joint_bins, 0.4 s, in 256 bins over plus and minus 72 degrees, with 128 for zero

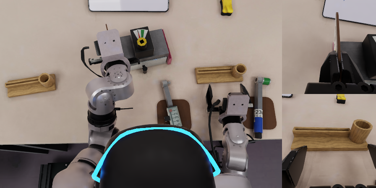R joints 13 -12 -14 -27 11 23 8, 271 -251 39, 96 -9 -25, -7 -99 12, 86. L joints -48 -3 2 -21 -53 79 75, 369 84 134, 84 18 -51, 20 -98 -1, 3. Camera 62 15 671, 30 -1 -95, -4 -100 0

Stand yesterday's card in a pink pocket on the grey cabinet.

128 128 128 128 128 128 128 253 133 131 122 128 132 121 123 0
